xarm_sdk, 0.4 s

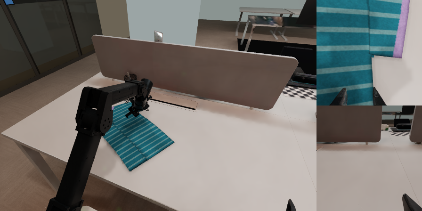R 246 -285 167, 100 7 -3, 7 -100 -2, 87. L 557 363 49, 39 33 -86, 88 -41 23, 28. Camera -39 6 603, 74 30 -60, 37 -93 0
right.set_servo_cartesian([246.2, -284.5, 167.3, -144.3, -88.2, -31.9])
right.set_gripper_position(849)
left.set_servo_cartesian([557.5, 363.0, 49.1, 164.7, -27.0, 71.9])
left.set_gripper_position(268)

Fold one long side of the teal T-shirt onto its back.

right.set_servo_cartesian([246.2, -284.5, 167.5, -143.6, -88.2, -32.6])
right.set_gripper_position(850)
left.set_servo_cartesian([568.0, 360.0, 42.9, 165.3, -27.9, 71.6])
